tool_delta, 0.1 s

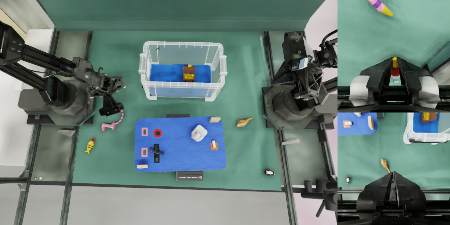R 302 562 268, -43 91 1, 1 0 100, 0. L -274 859 375, -9 96 25, -94 0 -34, 5. Camera 873, -1 95 30, 100 1 0

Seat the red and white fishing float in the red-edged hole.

R500500500500500500500 L497499490500500500495
